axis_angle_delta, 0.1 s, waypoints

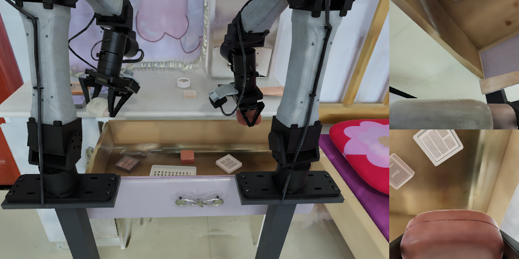R 263 -196 19, 3 -17 -98, 100 8 1, 69. L 233 201 63, -34 24 -91, -60 -80 1, 86. Camera -411 -3 413, 84 -5 -55, -5 -100 3

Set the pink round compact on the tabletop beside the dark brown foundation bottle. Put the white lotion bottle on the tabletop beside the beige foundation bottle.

right position: 2.9 2.7 2.9; rotation: -0.07 0.68 0.73 2.1; gripper: 5.3
left position: 4.2 6.7 1.4; rotation: -0.07 -0.26 -0.96 10.5; gripper: 7.5
